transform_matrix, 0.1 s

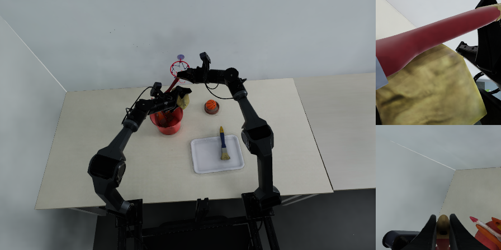R 520 25 342, 33 91 -24, 35 -35 -87, 12. L 440 18 288, 52 -74 -43, 7 -46 88, 85. Camera -118 12 1071, 47 -1 -88, -5 -100 -2
right matrix: 0.875 0.354 0.331 0.520 -0.202 -0.354 0.913 0.025 0.440 -0.866 -0.238 0.342; gripper: 0.012
left matrix: 0.852 0.075 0.518 0.440 0.490 -0.462 -0.739 0.018 0.184 0.884 -0.430 0.288; gripper: 0.085

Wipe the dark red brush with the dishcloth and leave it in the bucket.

right matrix: 0.875 0.356 0.329 0.519 -0.197 -0.359 0.912 0.024 0.443 -0.863 -0.244 0.342; gripper: 0.000
left matrix: 0.833 0.056 0.551 0.428 0.513 -0.452 -0.730 0.044 0.208 0.890 -0.405 0.284; gripper: 0.070
